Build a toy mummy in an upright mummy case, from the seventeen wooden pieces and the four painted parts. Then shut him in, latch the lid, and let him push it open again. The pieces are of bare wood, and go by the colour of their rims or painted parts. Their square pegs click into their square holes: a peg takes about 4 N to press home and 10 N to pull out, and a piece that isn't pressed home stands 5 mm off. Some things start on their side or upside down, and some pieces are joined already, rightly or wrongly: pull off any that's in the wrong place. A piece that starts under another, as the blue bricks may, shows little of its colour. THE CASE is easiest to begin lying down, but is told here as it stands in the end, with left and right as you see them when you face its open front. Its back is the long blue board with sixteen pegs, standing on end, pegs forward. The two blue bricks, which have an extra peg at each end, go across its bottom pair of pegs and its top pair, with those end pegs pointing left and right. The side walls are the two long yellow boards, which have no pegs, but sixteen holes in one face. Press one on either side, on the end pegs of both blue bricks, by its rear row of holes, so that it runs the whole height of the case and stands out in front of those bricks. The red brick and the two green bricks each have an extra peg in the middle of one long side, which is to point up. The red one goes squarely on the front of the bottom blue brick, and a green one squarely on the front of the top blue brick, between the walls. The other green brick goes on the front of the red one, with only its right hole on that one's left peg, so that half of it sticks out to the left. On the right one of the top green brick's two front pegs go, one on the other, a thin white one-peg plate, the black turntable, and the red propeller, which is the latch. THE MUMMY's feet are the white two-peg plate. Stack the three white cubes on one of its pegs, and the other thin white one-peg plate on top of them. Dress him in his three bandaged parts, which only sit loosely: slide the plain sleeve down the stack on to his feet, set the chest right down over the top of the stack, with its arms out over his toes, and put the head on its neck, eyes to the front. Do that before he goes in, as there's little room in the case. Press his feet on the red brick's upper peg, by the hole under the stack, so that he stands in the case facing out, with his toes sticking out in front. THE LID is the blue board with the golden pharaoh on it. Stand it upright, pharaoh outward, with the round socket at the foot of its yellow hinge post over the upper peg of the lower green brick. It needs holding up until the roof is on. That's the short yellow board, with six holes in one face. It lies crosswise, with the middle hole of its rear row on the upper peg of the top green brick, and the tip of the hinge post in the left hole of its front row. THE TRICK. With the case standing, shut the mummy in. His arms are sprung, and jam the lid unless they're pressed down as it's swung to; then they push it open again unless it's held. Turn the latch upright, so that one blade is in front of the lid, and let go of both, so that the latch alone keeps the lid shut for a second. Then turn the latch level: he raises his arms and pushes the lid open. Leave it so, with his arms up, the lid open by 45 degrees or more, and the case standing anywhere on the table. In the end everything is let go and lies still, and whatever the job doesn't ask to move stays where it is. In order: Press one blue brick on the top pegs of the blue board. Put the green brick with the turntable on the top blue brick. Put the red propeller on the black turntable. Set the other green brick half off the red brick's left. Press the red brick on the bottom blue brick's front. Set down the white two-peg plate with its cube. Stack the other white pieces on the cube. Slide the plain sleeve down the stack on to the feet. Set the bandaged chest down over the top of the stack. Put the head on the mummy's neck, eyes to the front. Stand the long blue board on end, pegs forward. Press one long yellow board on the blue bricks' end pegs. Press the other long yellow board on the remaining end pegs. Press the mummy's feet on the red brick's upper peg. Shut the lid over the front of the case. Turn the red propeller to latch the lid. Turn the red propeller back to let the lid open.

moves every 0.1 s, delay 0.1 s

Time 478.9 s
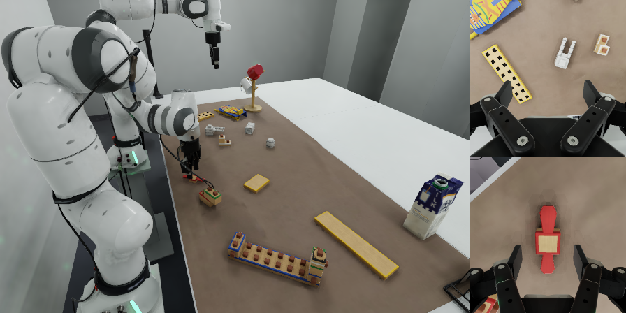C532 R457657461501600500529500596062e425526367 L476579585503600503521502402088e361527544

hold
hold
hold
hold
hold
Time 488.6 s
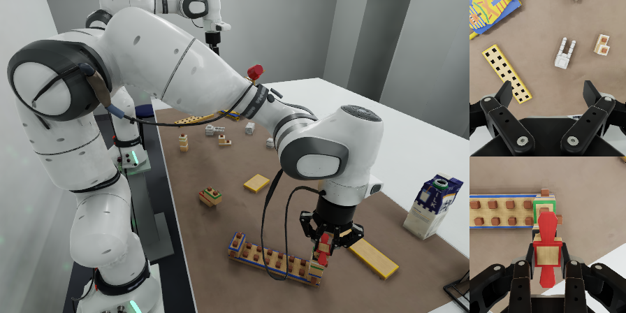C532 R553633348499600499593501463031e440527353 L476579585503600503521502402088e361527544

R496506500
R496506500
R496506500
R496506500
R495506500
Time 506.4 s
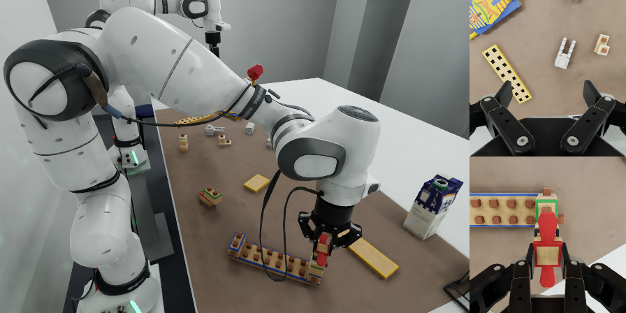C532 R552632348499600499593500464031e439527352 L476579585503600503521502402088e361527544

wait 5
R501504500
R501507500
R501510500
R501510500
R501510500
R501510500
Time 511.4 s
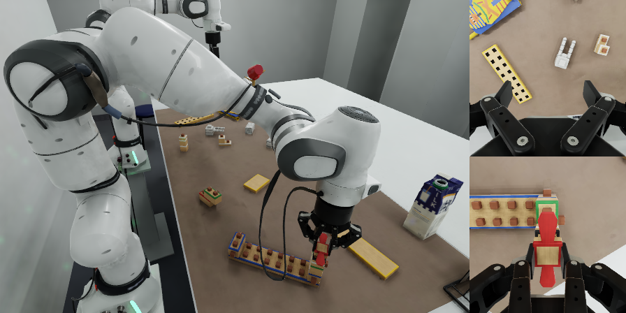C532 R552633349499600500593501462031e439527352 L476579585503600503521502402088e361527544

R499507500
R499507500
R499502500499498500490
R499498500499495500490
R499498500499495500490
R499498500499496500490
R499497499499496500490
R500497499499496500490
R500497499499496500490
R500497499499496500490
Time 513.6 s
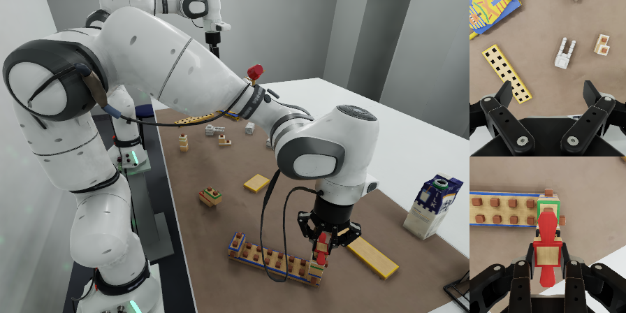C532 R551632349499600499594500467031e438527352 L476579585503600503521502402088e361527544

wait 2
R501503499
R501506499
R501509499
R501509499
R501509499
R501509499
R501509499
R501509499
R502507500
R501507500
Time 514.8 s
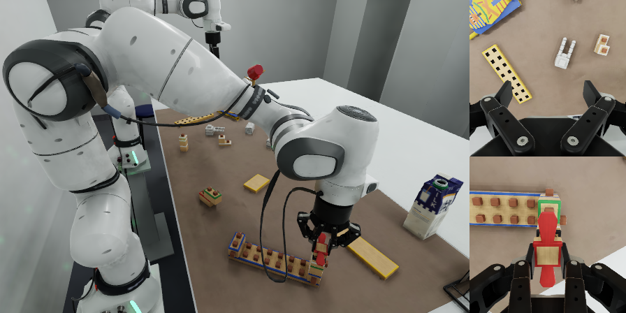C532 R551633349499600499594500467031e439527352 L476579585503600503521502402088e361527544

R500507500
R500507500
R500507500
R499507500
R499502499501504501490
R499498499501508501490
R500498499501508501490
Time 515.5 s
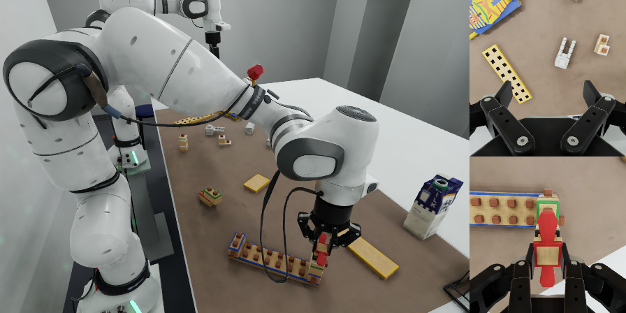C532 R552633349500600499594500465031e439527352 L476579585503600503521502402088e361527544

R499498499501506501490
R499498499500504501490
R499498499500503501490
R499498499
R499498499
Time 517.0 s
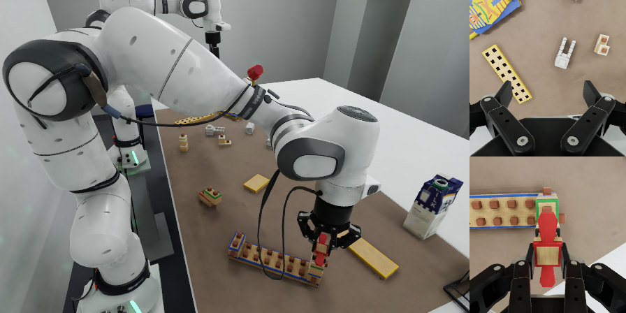C532 R551633348499600499592501460031e439527352 L476579585503600503521502402088e361527544

R502495502
R502496502
R501498502
R500499502
R499500502
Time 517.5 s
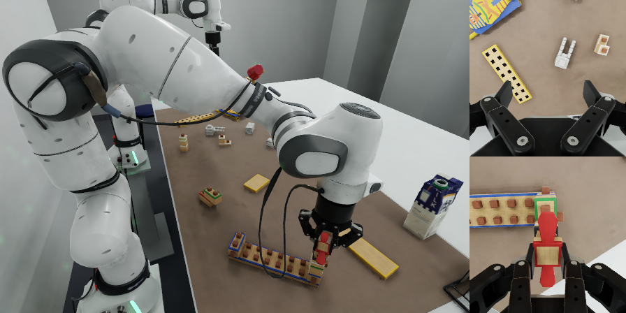C532 R552631348499600499592501460031e439527352 L476579585503600503521502402088e361527544

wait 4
R500503500
R500506500
R501509500
R501512500
R502513500
R502511500
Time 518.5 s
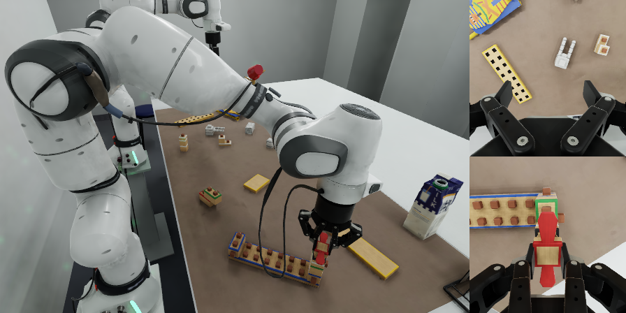C532 R551632349498600499592502460031e439527352 L476579585503600503521502402088e361527544

R502509500
R502508500
R502508500
R502508500
R502508500
R501507500
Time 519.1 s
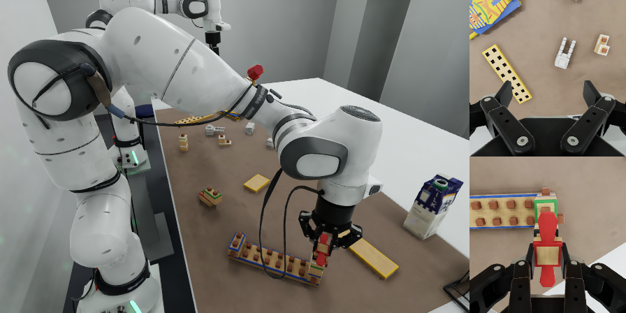C532 R552633348498600499592501460031e440527353 L476579585503600503521502402088e361527544

R500507500
R500507500
R499503500501498499490
R497498501501496499490
R497498501501496499490
R497498500501497499490
R497498500501497499490
R497498500501497499490
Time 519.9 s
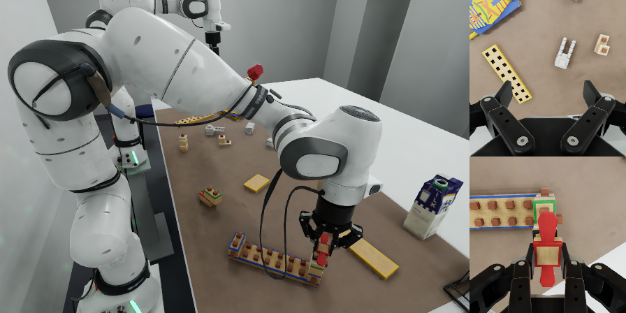C532 R552633348499600499592501461031e440527353 L476579585503600503521502402088e361527544

R497498500501497499490
R497498500501497499490
R497498500
R497498500
R497498500
R497498500
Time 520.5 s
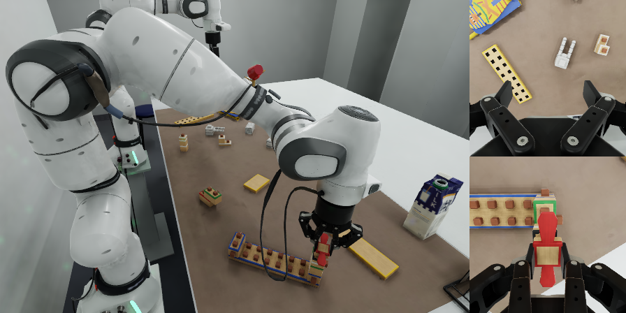C532 R552633349500600499593500463031e439527352 L476579585503600503521502402088e361527544

R497498500
R498498500
R499498501
R500498501
R501498501
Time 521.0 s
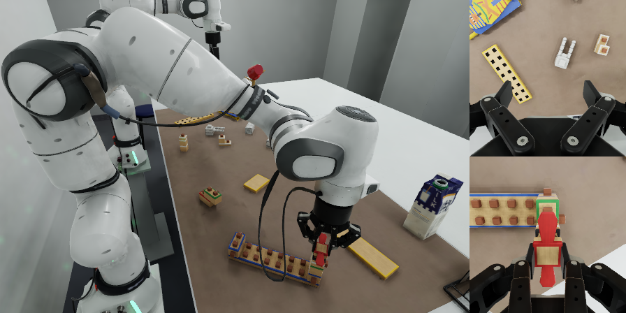C532 R551633349500600500593500463031e438527352 L476579585503600503521502402088e361527544

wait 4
R501502500
R501505500
R501508500
R501508500
R501508500
R501507500
R501507500
R501507500
R501507500
R501507500
R501507500
R501507500
R501501500
R501494500
R501490500
R501485500
R501485500
R502485500
R502486500
R501487500
R501487500
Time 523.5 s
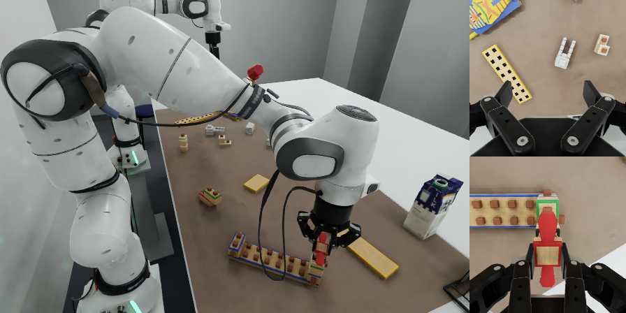C532 R551632349500600500593500463031e438526352 L476579585503600503521502402088e361527544

R501487500
R501488500
R501492500
R500497500
hold
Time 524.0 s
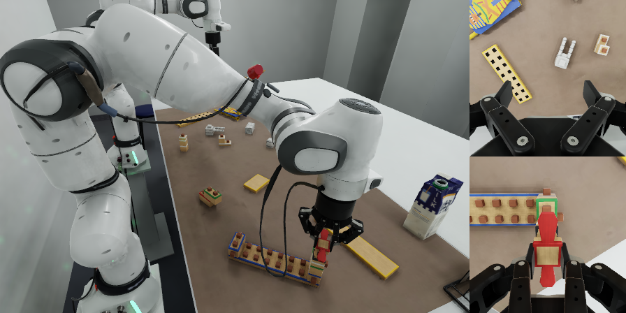C532 R552629349500600500593500463031e437526352 L476579585503600503521502402088e361527544

hold
hold
hold
hold
R500502499
R500502499
R500502499
R500502499
R500502499
R500502499
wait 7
R501504500
R502507501
R502507501
R502508501
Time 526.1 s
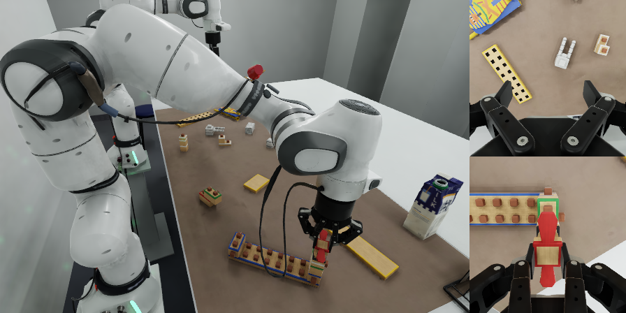C532 R551630349499600499593501463031e438526352 L476579585503600503521502402088e361527544

R502507501
R502508501
R501509501
R501509501
R501507501
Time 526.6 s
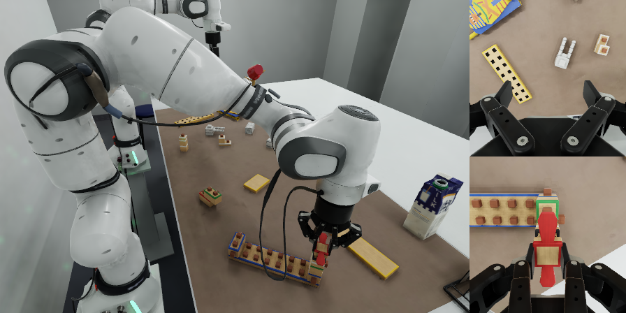C532 R552633349499600499593501463031e439527352 L476579585503600503521502402088e361527544

R501505500
R501505500
R501505500
R501505500
R501505500
R501505500
R501505500
R501501501
R502496501
R502496501
R502496501
R501496501
R501496501
R502496501
R501496501
R501496501
R501497501
R500497501
R499498501
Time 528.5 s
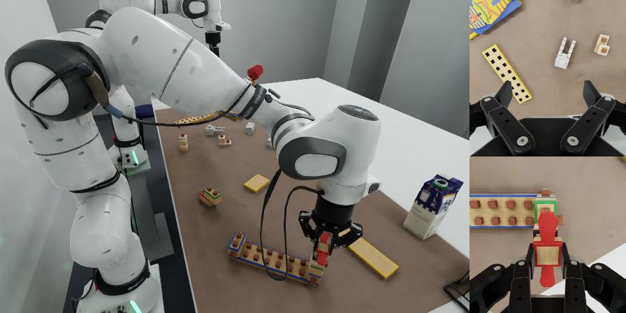C532 R552632349500600499593500464031e439527352 L476579585503600503521502402088e361527544

R499499501
R498499501
R498499501
R498500502
R498500502
R498500502
R498500502
R498500502
R498500501
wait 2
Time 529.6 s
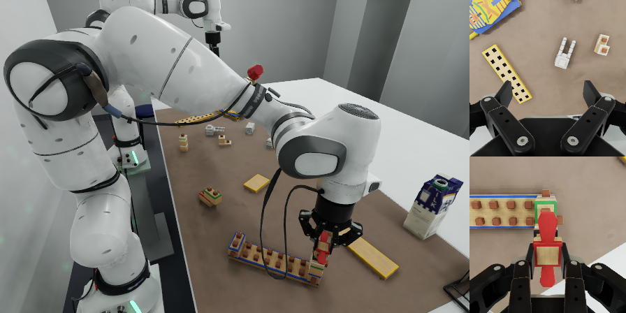C532 R552632349500600499593500463031e439527352 L476579585503600503521502402088e361527544

R499504500
R499507500
R498510500
R499510500
R500508500
R501507500
R502506500
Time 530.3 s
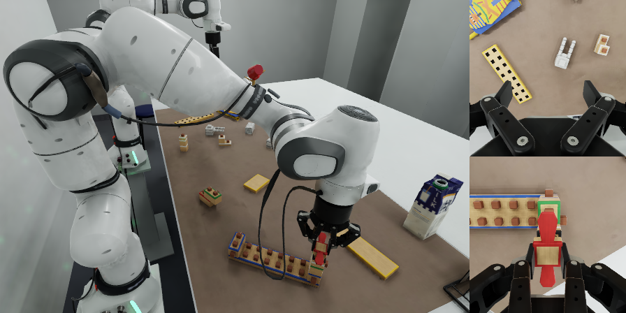C532 R551633349499600500593501463031e439527352 L476579585503600503521502402088e361527544

R502506500
R502506500
R502506500
R501506500
R501504500
R501502499
hold
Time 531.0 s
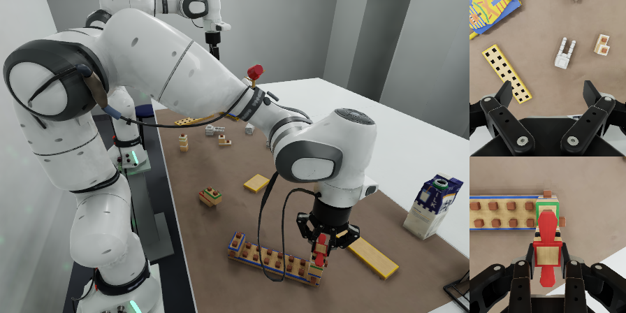C532 R551634349500600500593500463031e439527352 L476579585503600503521502402088e361527544

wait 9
R500506499499500501490
R498511499499500502490
R497515499
R496518499499500503490
R495517499
R494520499
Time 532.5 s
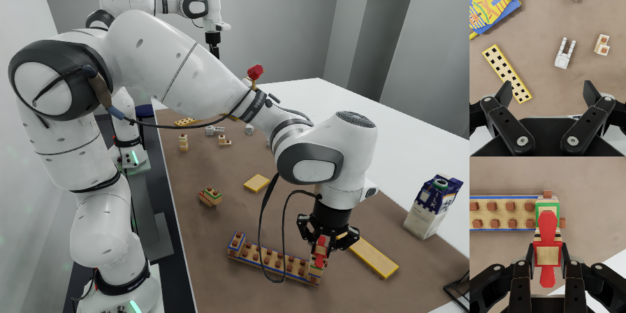C532 R551635349499600499593501463031e440527353 L476579585503600503521502402088e361527544

R494520499500498505490
R494520499501496507490
R494520499498496505490
R494520499495497504490
R494520499496501500490
R493520499498505498490
R493520499501505499490
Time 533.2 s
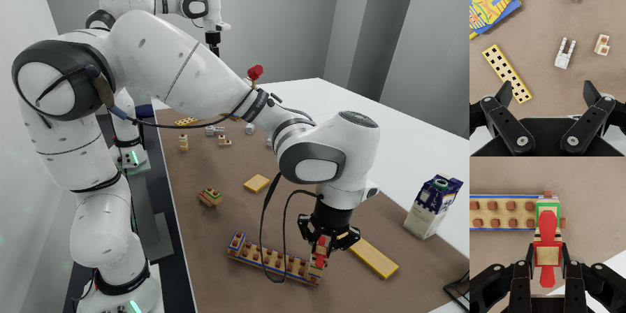C532 R552635349498600499593502463031e441527353 L476579585503600503521502402088e361527544

R493520499503503500490
R493518499501500501490
R494516499499497501490
R496509500498496500490
R498501500498496499490
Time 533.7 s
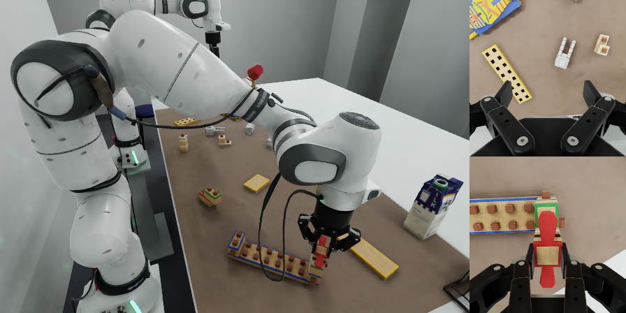C532 R552635349498600501592502460031e441527353 L476579585503600503521502402088e361527544

R499500500498496499490
R499498500498496499490
R499498500498496499490
R499498500498496499490
R499498500498496499490
R499498500498496499490
R499498500498497499490
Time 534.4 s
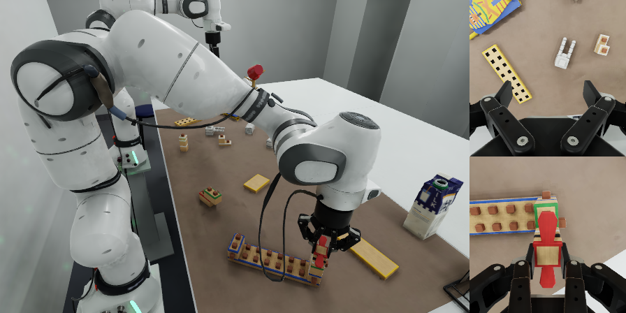C532 R552635349498600500592502461031e441527353 L476579585503600503521502402088e361527544

R499498500
R499498499
R499498499
R498498499
R498499499
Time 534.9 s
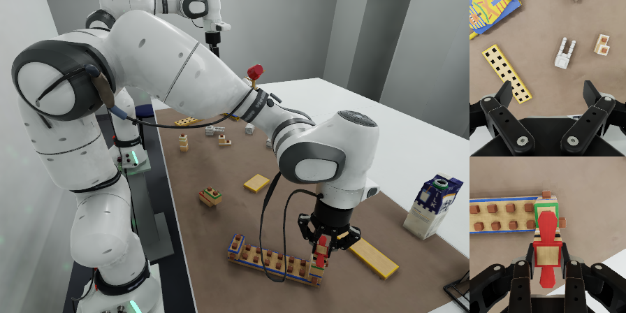C532 R552635349499600499593501463031e441527353 L476579585503600503521502402088e361527544

R498499499
R498499499
R497499499
R497499499
R497499499
R498499499
R499499499
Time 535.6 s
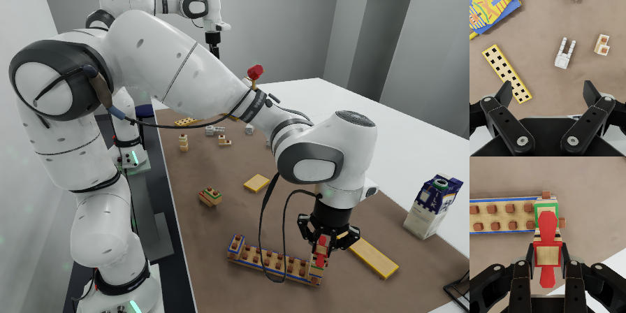C532 R552635349499600499593500463031e440527353 L476579585503600503521502402088e361527544

hold
hold
hold
R500499500500500500540
R500499500500500500540
R500499500500500500540
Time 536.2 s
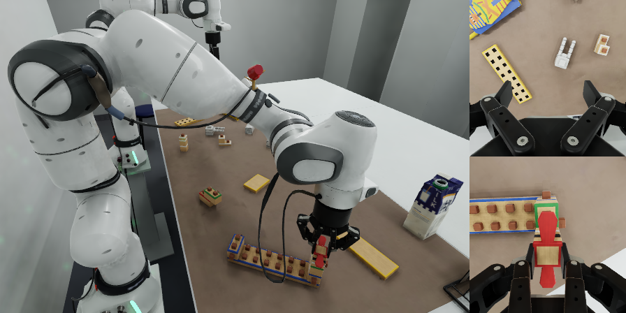C532 R552635349499600499593500463036e440527353 L476579585503600503521502402088e361527544

R500499500500500500540
R499501500500500501533
R499502500500500501520
R499502500500500501507
R500502500
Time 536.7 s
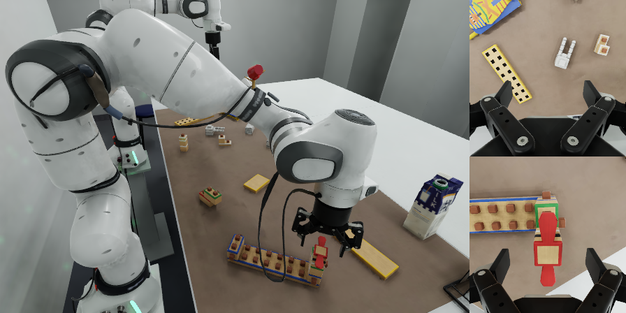C532 R551635349500600499593500463086e438527352 L476579585503600503521502402088e361527544

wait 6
R495491505500501500500
R490481511500502500500
R471481530500506500500
R453483547500509499500
R438487560500511498500
R429491566500512498500
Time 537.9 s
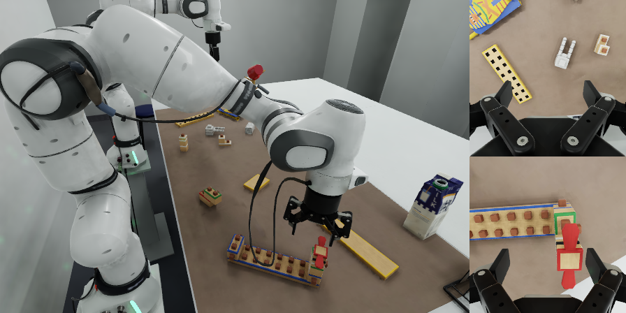C532 R545632358497600499591502459086e433526352 L476579585503600503521502402088e361527544

R425493566500512498500
R425494564501512497500
R427495562501512497500
R428496562502513497500
R428497564503513498500
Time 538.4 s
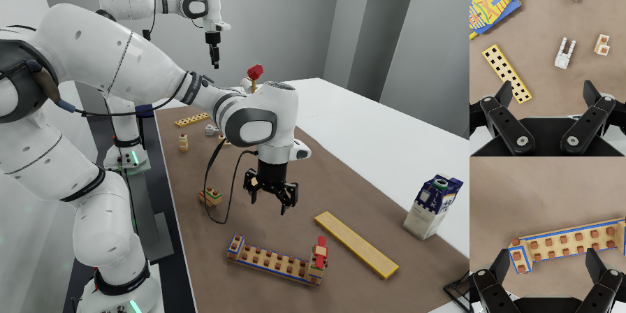C532 R520631383498600497585500447086e414526349 L476579585503600503521502402088e361527544

R429499566504513499500
R430504566504513499500
R431508565504513499500
R434521562504513500500
R439532559504512499500
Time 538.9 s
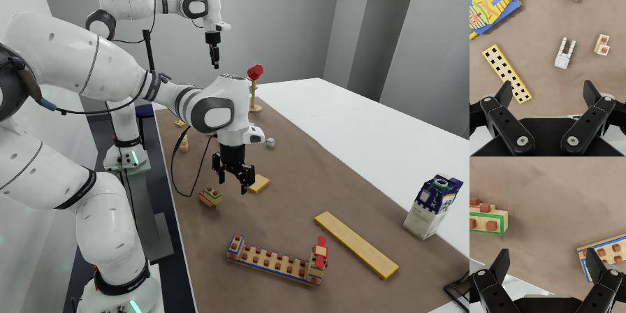C532 R495633408499600496576498435086e402529346 L476579585503600503521502402088e361527544

R454536546504510499500
R466536534504508500500
R482524522504506501500
R491514516504505502500
R496505514504504502500
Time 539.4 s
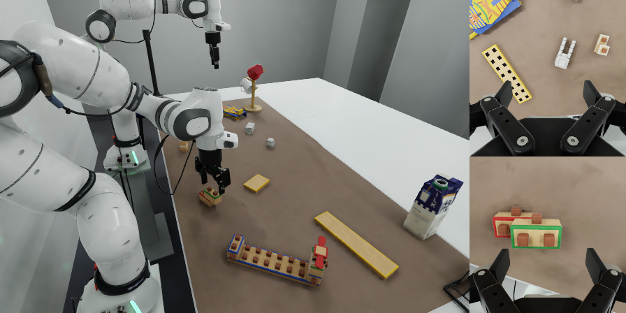C532 R480645420501600496571497429086e401529347 L476579585503600503521502402088e361527544

R497501513505503502500
R497499513505503501500
R497499513505503501500
R497499510503502501500
R498500506
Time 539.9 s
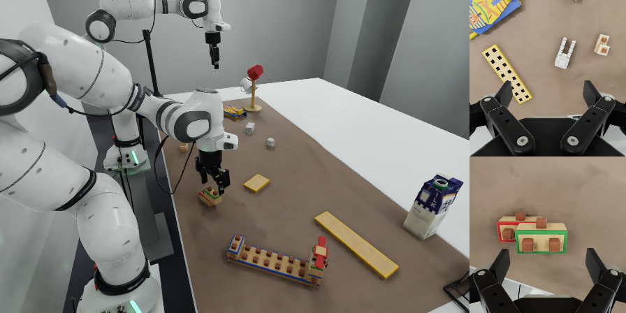C532 R480646422500600499569499428086e403529348 L476579585503600503521502402088e361527544

R499500504
R500500502
hold
hold
hold
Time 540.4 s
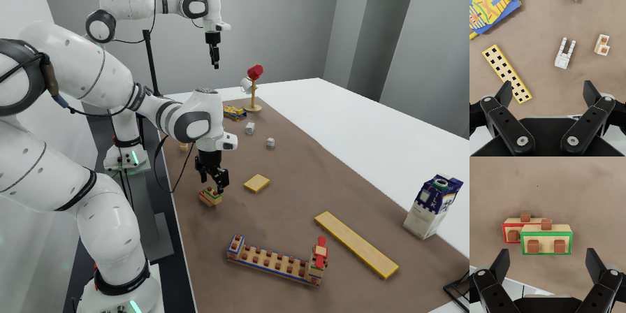C532 R479646423499600500569500427086e404528347 L476579585503600503521502402088e361527544

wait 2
R501506501
R501512501
R500516500
R499518499
R499517498
R498515497
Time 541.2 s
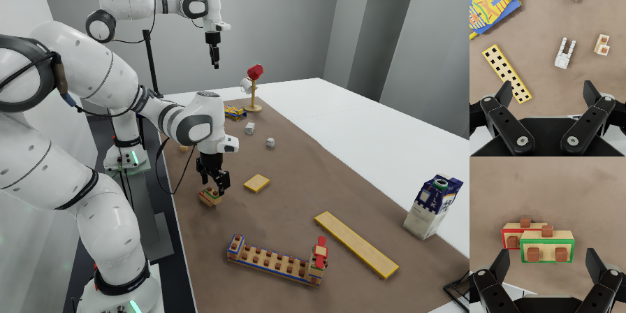C532 R480649424499600500569501427086e406528349 L476579585503600503521502402088e361527544

R498514496
R497513496
R497513496
R497510496
R497507496
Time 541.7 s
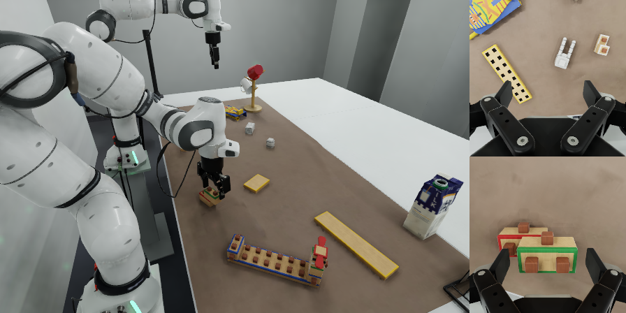C532 R480653424498600500569501427086e409527351 L476579585503600503521502402088e361527544

R497505496
R497503496
R498503496
R499501496
R500499496
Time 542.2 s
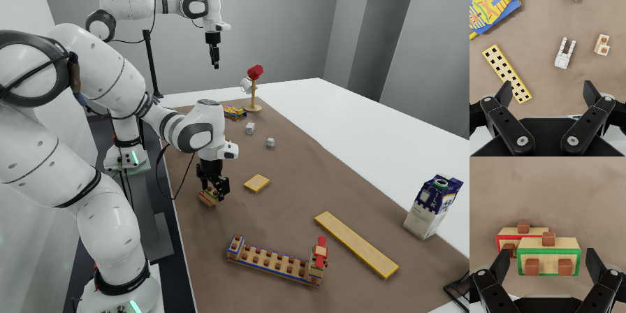C532 R479655424499600500569501427086e410527352 L476579585503600503521502402088e361527544

R501498497
R502497497
R502497498
R502497498
R502498497
R501498497
R500499498
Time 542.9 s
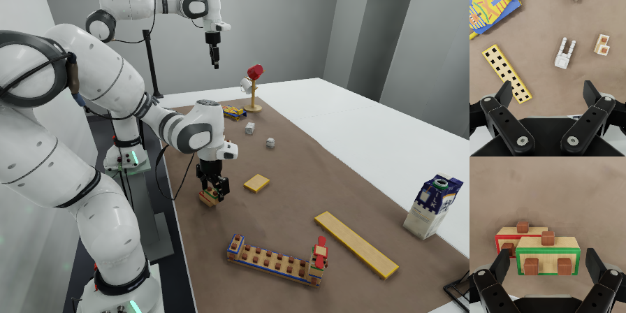C532 R479655423499600500569500427086e409527352 L476579585503600503521502402088e361527544

hold
hold
hold
R500500500500500500460
R500500500500500500460
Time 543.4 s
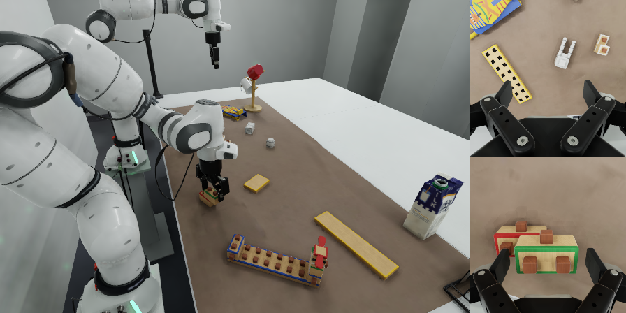C532 R479654423500600500569500427085e408527351 L476579585503600503521502402088e361527544

R500500500500500500460
R500500500500500500460
R500500500500500500460
R500500500500500500460
R500500500500500500460
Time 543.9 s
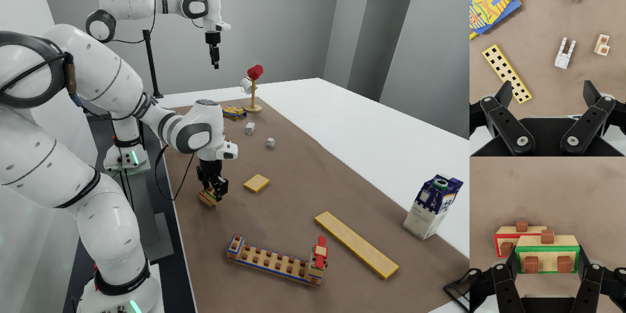C532 R479654423500600500569500427064e408527351 L476579585503600503521502402088e361527544

hold
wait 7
R500486500500501500490 L501508485496495500474
R500472500500502500490 L502516470493491500474
R502472504500512500490 L504529445487484501476
R505475510501522500490 L504538427483479502492
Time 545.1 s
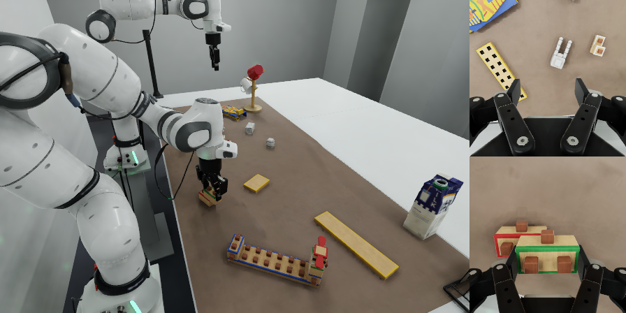C532 R479651422500600499566500425064e406528351 L476582579503600498528497404062e361527544

R506484514501529500490 L504544418482475502500
R506492517501531501490 L503545416482474503500
R505496518501532502490 L501545417482473504500
R505498520501533503490 L499543417481473505500
R506499522501533504490 L499542418481473507500
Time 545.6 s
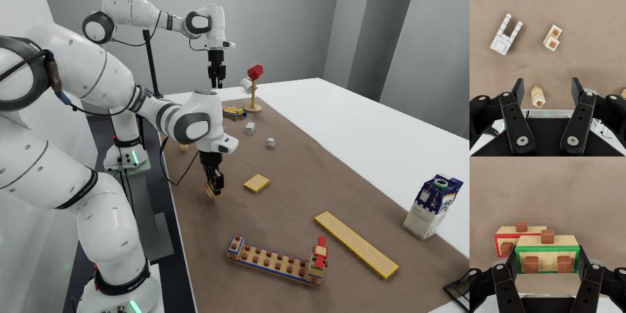C532 R481647425503600500537499407064e403528351 L479597551501597476553479418062e361527542

R506500523501533504490 L499542419481473508500
R505509521501525505490 L500542419482474510500
R504518519501517505490 L501542419482475511500
R503517517501510505490 L503543419481475512500
R503513516502505504490 L506544419481476514500
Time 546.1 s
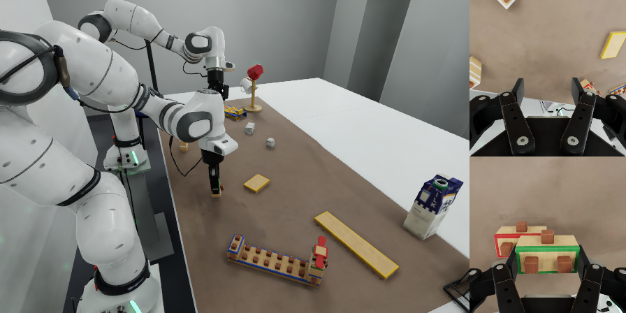C532 R482649427502600499503498400064e405528355 L479614516501587452580471448062e363527541

R503507516502503503490 L507545419480477516500
R503502515502502503490 L509545418480478517500
R502501515502502502490 L510545418480479518500
R502500514502501502490 L511545418480479519500
R502502512 L511545417480480521500
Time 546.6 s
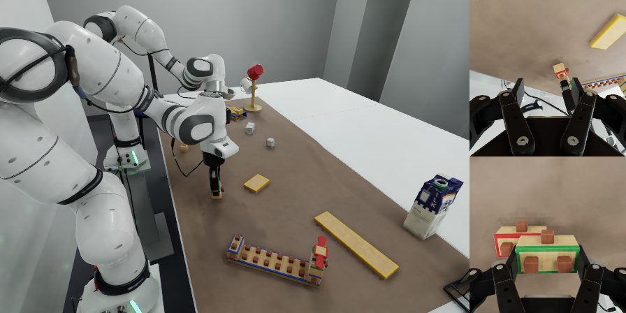C532 R482650429502600499501499400064e407527357 L479628489500575434594478476062e372528541

R502502509 L511545417480481522500
R502503505 L511537430482485519500
R501502502 L513528442485488516500
L515514463490491510500
R499499499 L515503479493494506500
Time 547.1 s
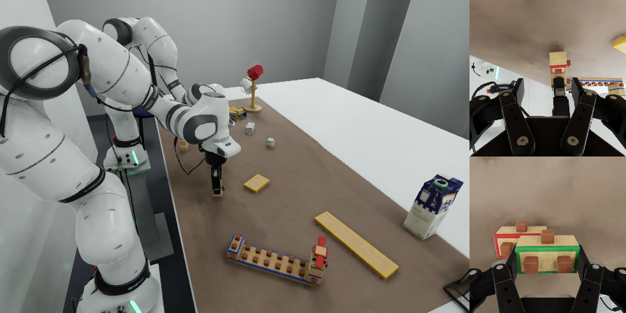C532 R483651432499600500501500400064e411527359 L479644463498560420600497496062e389533543

R499498498 L514496488496495503500
R499498498 L511493492497496502500
R499498498 L509493493497496501500
R499498498 L508495493498497501500
R499498498 L506497494498498501500
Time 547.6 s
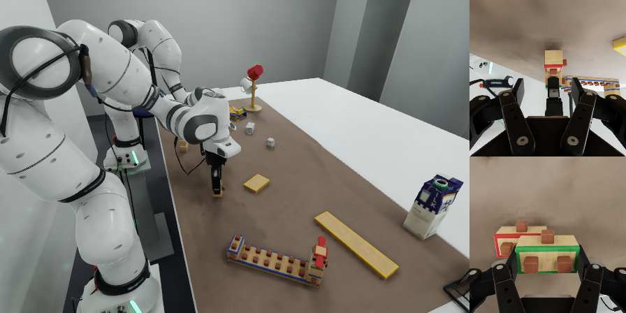C532 R483652432499600500501500400064e411527359 L481645461499557418600500499062e394534544

R499498498 L505498495
R499498498 L503500497
R499498498 L502502499
R499498498 L501502500
R498499498
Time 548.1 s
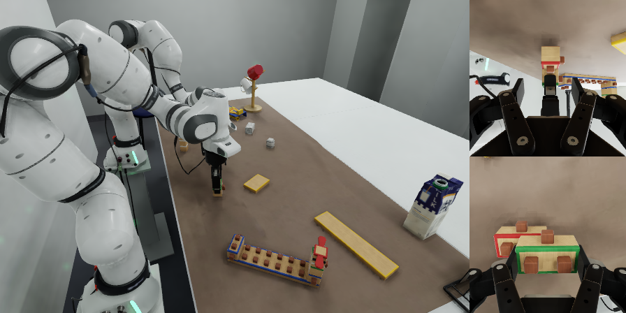C532 R483651432500600501501501400064e411527358 L482644459500556417600501500062e394535544

R498501497
R498501497
R498502497
R498501498
hold
